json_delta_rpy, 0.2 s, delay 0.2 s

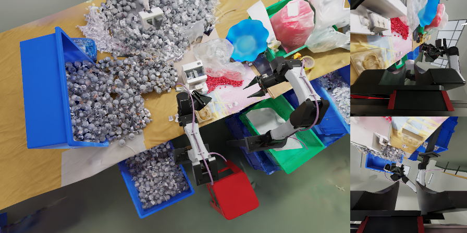R 281 -105 216, -11 80 -59, -90 -33 -28, 49. L 284 105 186, 54 -73 -42, 15 -40 90, 24. Camera 67 323 1117, 16 -2 -99, -16 -99 0

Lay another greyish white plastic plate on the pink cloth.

{"right": {"position": {"x": -1.9, "y": 9.3, "z": -2.5}, "rotation": {"roll": 2.2, "pitch": 4.2, "yaw": -1.5}, "grip": 0.55}, "left": {"position": {"x": -0.5, "y": -14.5, "z": 4.1}, "rotation": {"roll": -3.9, "pitch": -2.0, "yaw": -0.3}, "grip": 0.16}}
